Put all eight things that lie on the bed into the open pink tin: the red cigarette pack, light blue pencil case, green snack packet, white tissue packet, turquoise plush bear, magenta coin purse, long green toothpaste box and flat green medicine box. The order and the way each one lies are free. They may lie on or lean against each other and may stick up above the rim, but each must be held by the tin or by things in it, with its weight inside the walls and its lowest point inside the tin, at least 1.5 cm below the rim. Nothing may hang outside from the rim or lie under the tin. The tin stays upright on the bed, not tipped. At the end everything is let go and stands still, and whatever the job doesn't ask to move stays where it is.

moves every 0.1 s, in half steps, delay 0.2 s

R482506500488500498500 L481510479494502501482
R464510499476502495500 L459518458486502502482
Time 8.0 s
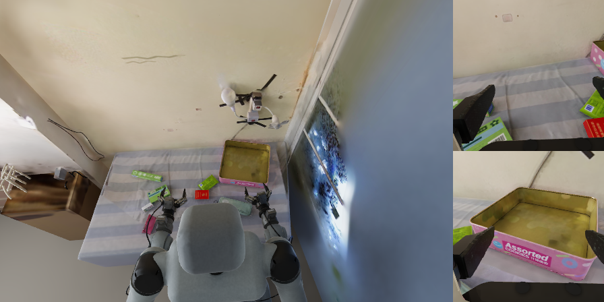C558 R538799384477527594597500523101e573776225 L434793380507522597600501493100e410771216

R455494502478502495500e517522539 L452520455485502504486
R451492503480502497500e521528551 L454518455486502502500
R447500503476500495500 L452522451484502502500
R447496503478500497500 L454518453485502504500
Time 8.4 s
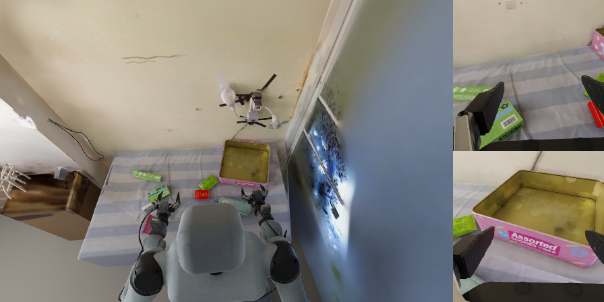C558 R531803384482547586598500520101e577780234 L425798371509533594600501491082e405762210

R447494505480500497500e641504651 L454518453485504504500
R443502502476498495500 L450522451484504502500
R446508499475498491500e628478712 L452520455486502502500
R439506500475498491500e560490706 L452522453485502504500
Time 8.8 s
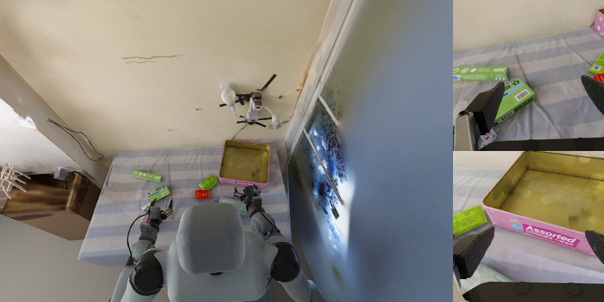C558 R523804384484559579598504518101e587783254 L417801362510541591599501488082e402752205

R435504505475500491500 L451524449483504504500
R440504508479500493500 L450522453486504502500
R432504507480500495500e443516621 L450522455486502502500
R433512505476504495500e494440687 L448524452484502502500
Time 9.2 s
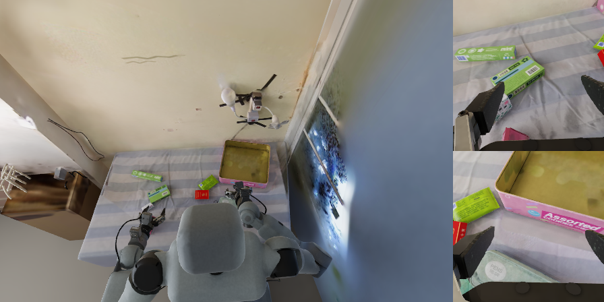C558 R510807383489576564599501516101e597778296 L407806352512551585599501485082e400742200

R428512506478504495500 L452522453486504502500
R453512518482506485500 L452520455485504504500
R451518517480508483500e445300721 L452522455486502502500
R448514523482508483500e416352658 L454520455486502502500
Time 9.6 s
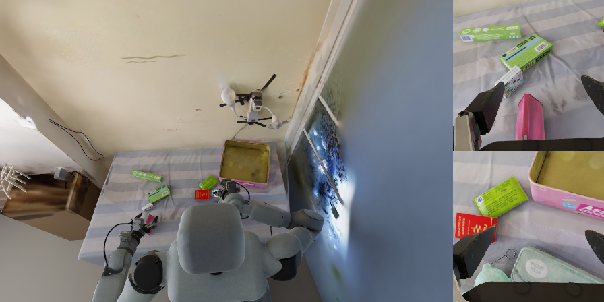C558 R494810380489586550599505514101e591761330 L398810343514560579598500482082e399734198

R466500528493504489500 L466516469490502503500
R460508515494504497500 L484506488
R445518503490506499500e432478539 L497502495
R433518503490504499500e419472543
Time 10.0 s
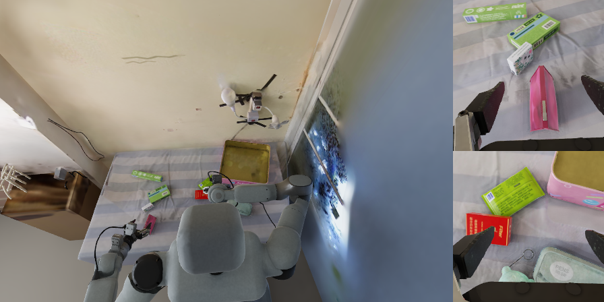C558 R484812382496590542599500510101e579743352 L393812339514564576598500481082e398731197

R454508510494504497500
R465510507
R465510505498504500500e455474520
R467510502e459462523
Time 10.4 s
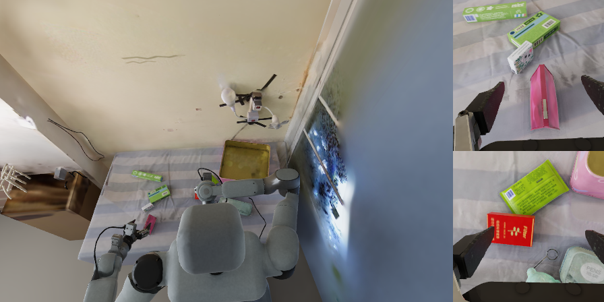C558 R474815383497592538600500508101e568739358 L393812338514564575598500481082e398730197

R477504509
R481506505498502498500
R482506502e472466514
R485504504e473454517
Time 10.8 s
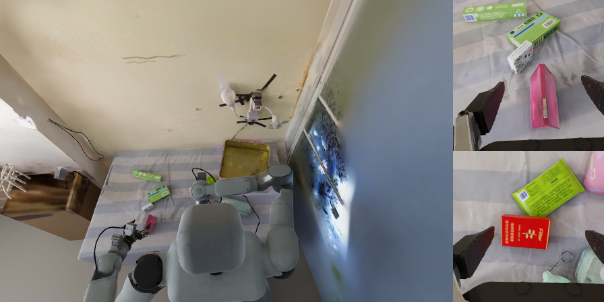C558 R469816383497593538600500507101e562735360 L393812338514564575598500481082e398730197

R489500509
R489504505500502500500
R486506500e477468509
R490504501e478458511
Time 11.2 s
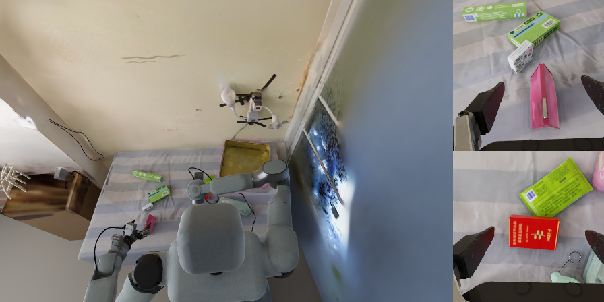C558 R466816383498593537600500506101e558730362 L393812338514564575598500481082e398730197

R499498508
R503500505
hold
hold
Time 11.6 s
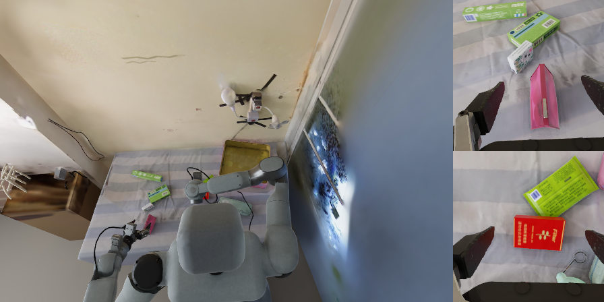C558 R465816383498593537600500506101e555727363 L393812338514564575598500481082e398730197

hold
R500532498
R503560494500502500500
R507560493
R505550497
R500548500e486512498
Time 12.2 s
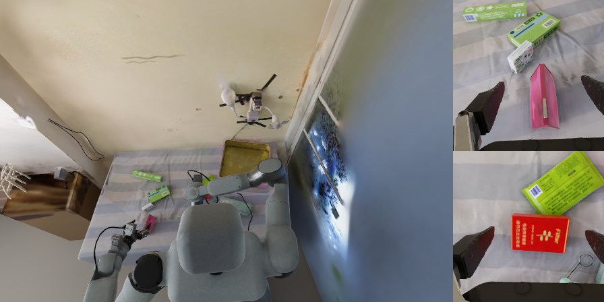C558 R465825382498593537600500505101e554729363 L393812338514564575598500481082e398730197

R502548498e486510498
R504538499
R502526502
R502522500
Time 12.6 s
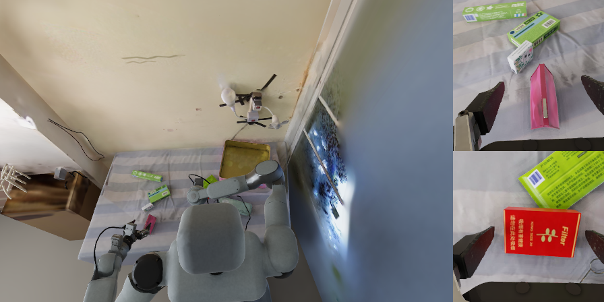C558 R465833382498593537600500505101e552732362 L393812338514564575598500481082e398730197

R500512500500502500460
R502506500500502500460
R500500500500500500460
R500500500500500500460
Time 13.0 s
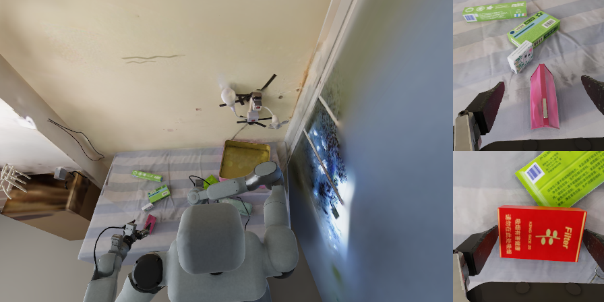C558 R465835382498593537600500504080e552734362 L393812338514564575598500481082e398730197

R500500500500500500460
R502500500500500500460
R502486500
R500470500
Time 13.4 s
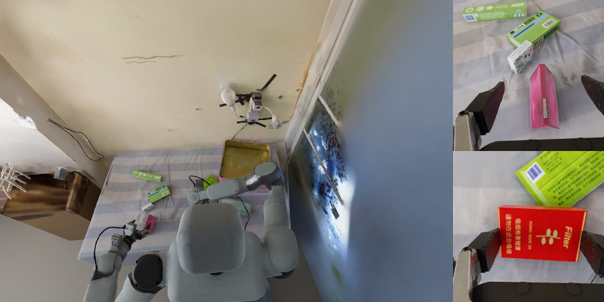C558 R465835382498593537600500504080e552733362 L393812338514564575598500481082e398730197

R498446502
R498432502
R501434504
R505444505
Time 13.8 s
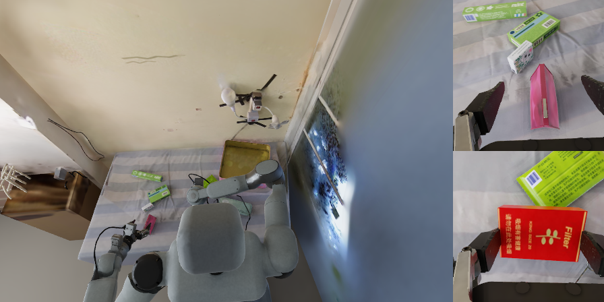C558 R465825382499593537600500504080e554729363 L393812338514564575598500481082e398730197

R506468503
R500486500e500486502
Re496492501
hold
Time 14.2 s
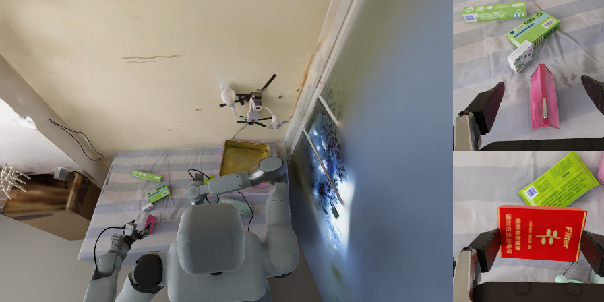C558 R466820383498593537600500504080e555725363 L393812338514564575598500481082e398730197

hold
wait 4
R527492510498502500490
R556484520496504499490
R571478528496506499490
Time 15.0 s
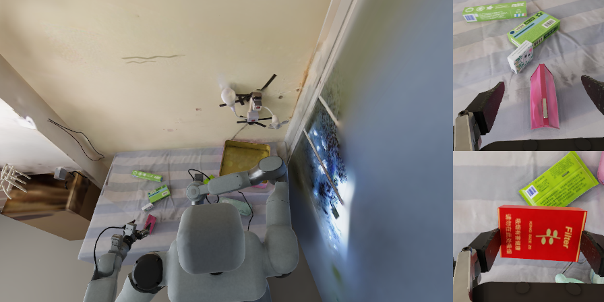C558 R470819383499593536600500504080e559723363 L393812338514564575598500481082e398730197

R565476525496506501490
R563476523496506501490
R563478523496506501490
R563482523496504501490
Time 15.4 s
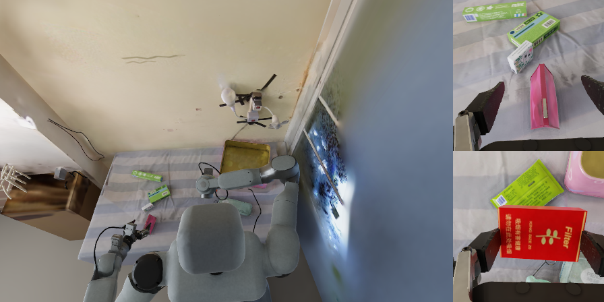C558 R482816388500594533600500500080e570720361 L393812338514564575598500481082e398730197

R567486525496504501490
R556488522
R556492522498506502490
R562494521496506501490
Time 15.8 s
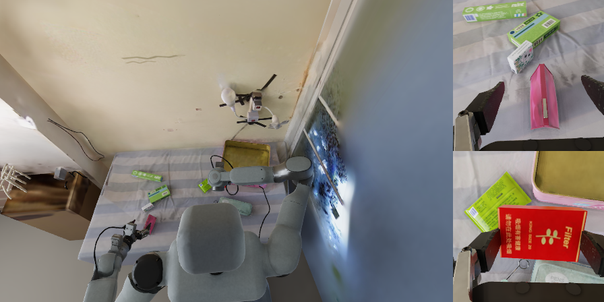C558 R495813392501595530600500497080e582717357 L393812338514564575598500481082e398730197

R569496526496506499490
R567496525496506499490
R571498526496506499490e551508467
R573500528496506499490e549512466
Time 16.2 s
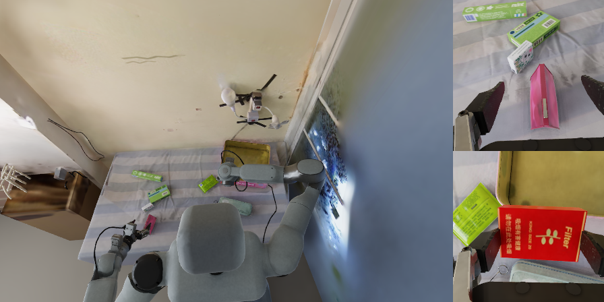C558 R507812395501596527600501494080e592716352 L393812338514564575598500481082e398730197

R571502528496508501490
R569502528496508501490
R571504526496506499490
R571506528496506499490
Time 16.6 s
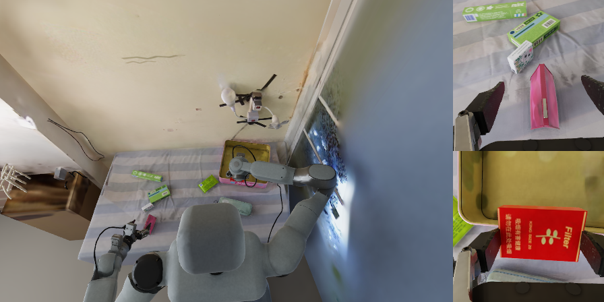C558 R522813401502597523599501490080e602716346 L393812338514564575598500481082e398730197

R573510528496508499490
R558508522496506499490e523516477
R541522514e514526484
R529538510498504500490
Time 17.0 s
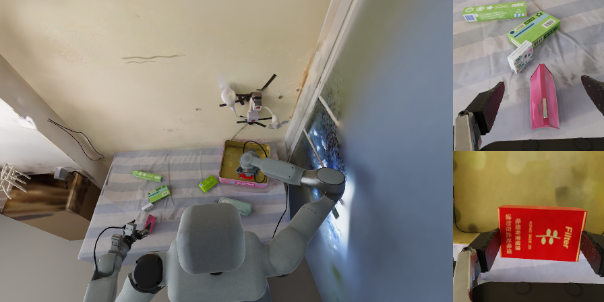C558 R533814405503598521599500487080e606717342 L393812338514564575598500481082e398730197

R522560505
R514570504
R506552497
R506538499e497530495
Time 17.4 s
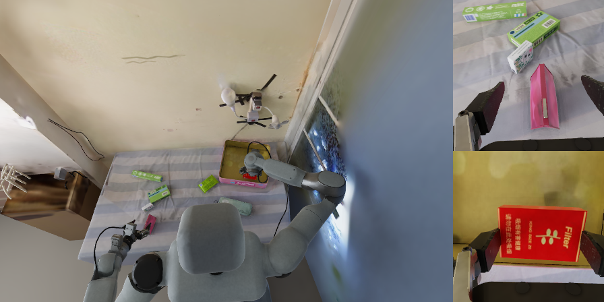C558 R536825406503598520599500486080e607722340 L393812338514564575598500481082e398730197

R505536505e497532495
R504536499
R502526500
R501512504500500500516
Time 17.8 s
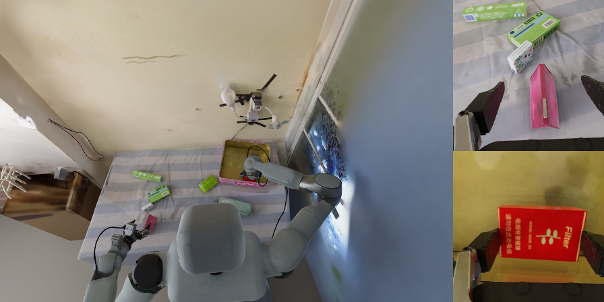C558 R537832406503598520599500486080e606726340 L393812338514564575598500481082e398730197

R504506503500500500516
R506502501500500498514
R506502501500500498505
R506502501
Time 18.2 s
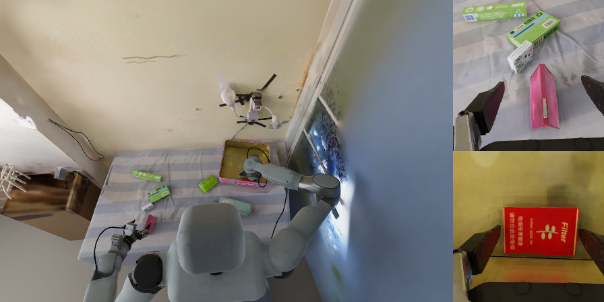C558 R536833406503598520599500486094e605727341 L393812338514564575598500481082e398730197

R504502501
R504502501
R504482501
R502460498
R500424502
R497400504
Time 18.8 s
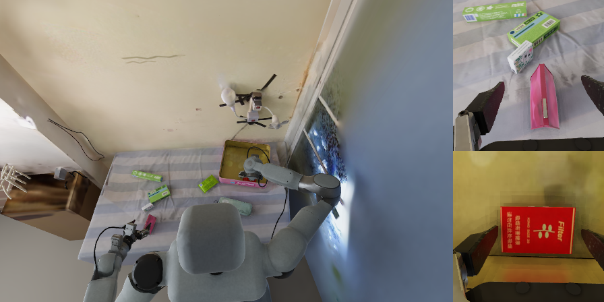C558 R537828405504598519599499485094e607725340 L393812338514564575598500481082e398730197

R495402505502498502506e516478488
R492416501502494500506e511482491
R494454497
R496482501
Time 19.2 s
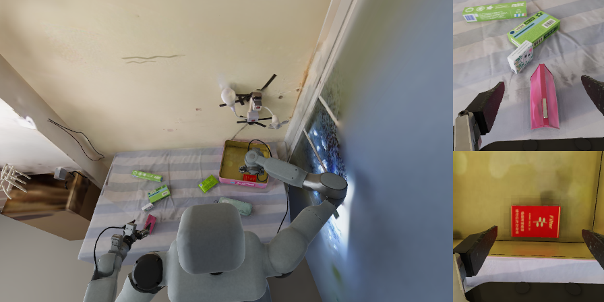C558 R537813405504598519599499487098e608721339 L393812338514564575598500481082e398730197

hold
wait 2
R492500485496484497500
R480504471495470495500
R473504464495464495500
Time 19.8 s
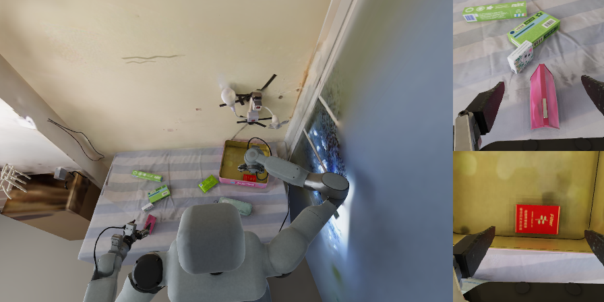C558 R535811403503598519600498495100e609720339 L393812338514564575598500481082e398730197

R469506461495464495500
R469504463495464495500e488474514
R469504461495464495500e486468516
R475502464495464493500
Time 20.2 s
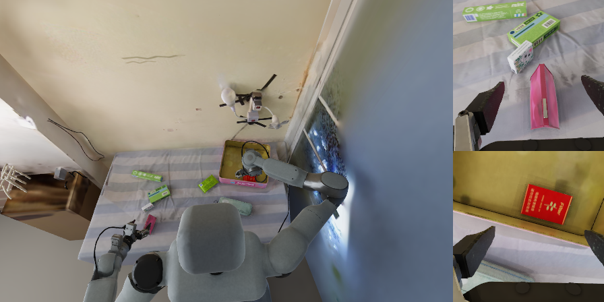C558 R530812396502599515598495521100e607718340 L393812338514564575598500481082e398730197

R473504464495464495500
R469504463494464497500
R477504464495464495500e445364535
R484502468495462493500e431364531
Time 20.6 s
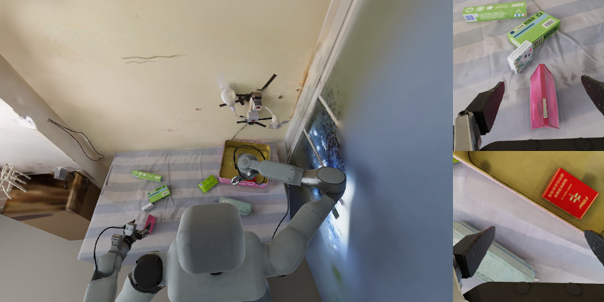C558 R524813389500599511591495542100e603708344 L393812338514564575598500481082e398730197

R490502468497464492500
R487504466497464494500
R479506461495464495500e429422514
R481504463495464495500e428430512
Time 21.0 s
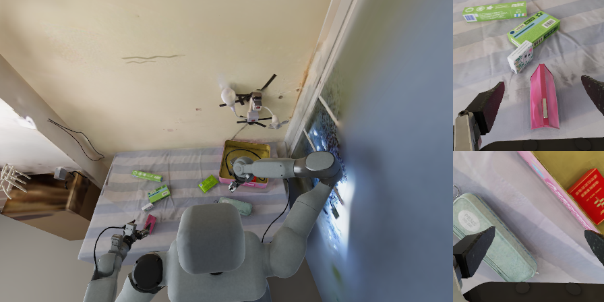C558 R519814382500600509576494565100e591688349 L393812338514564575598500481082e398730197

R482502467497464495500
R481504465494464497500
R475506460494464499500e447466507
R480504467496468497500
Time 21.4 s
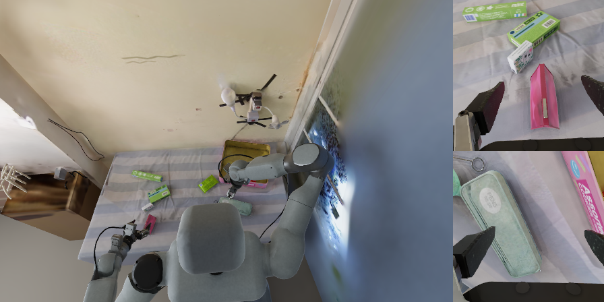C558 R513815374500600504554496584100e579677351 L393812338514564575598500481082e398730197

R484504472496472497500
R485504476496478499500e455474502
R488502482496488501500e450464497
R499500490498490498500
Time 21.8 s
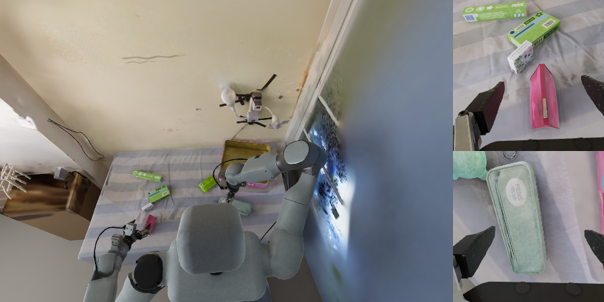C558 R509816369500600502539498592100e572673352 L393812338514564575598500481082e398730197

R497502492500488498500
R491502489498486500500e456474496
R490502484498488502500e447468493
R497500492500488498500
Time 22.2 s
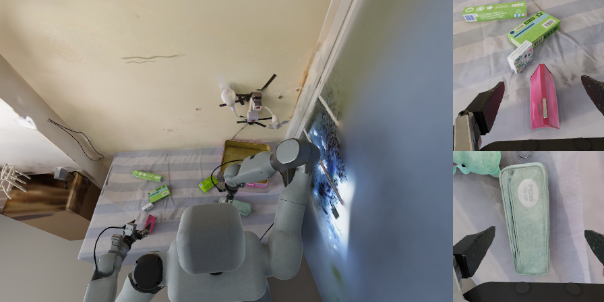C558 R508816366500600500531500595100e565669352 L393812338514564575598500481082e398730197

R498502488498488498500
R495500491498494500500
R497500495e490494499
Re490494499
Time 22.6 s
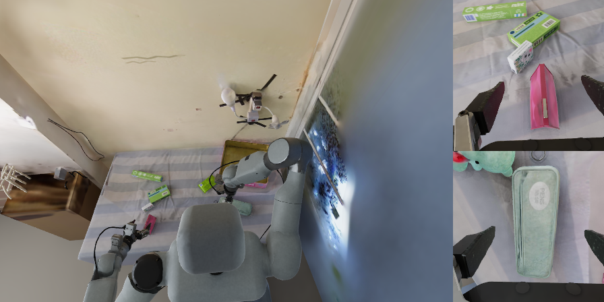C558 R507816365501600500525500597100e559666351 L393812338514564575598500481082e398730197

hold
hold
hold
hold
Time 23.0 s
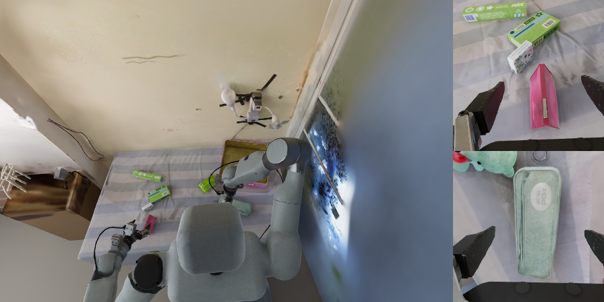C558 R507816365500600500525500597100e557667352 L393812338514564575598500481082e398730197

R500530498
R500560498
R503552496
R502540500
R499542506
R502542502
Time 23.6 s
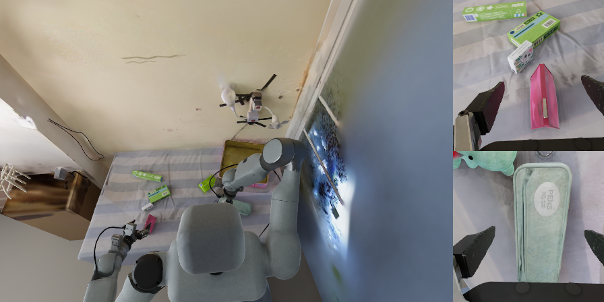C558 R506825364500600499525500597100e555672355 L393812338514564575598500481082e398730197

R502534502
R501524504e509528511
R501520504e511524510
R497510504500500500460
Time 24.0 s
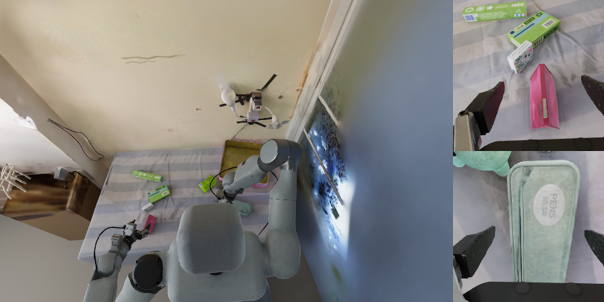C558 R507833364501600499524500597100e554678358 L393812338514564575598500481082e398730197

R495502503502500500460
R497500504502500500460
R498500500500500500460
R498500500500500500460
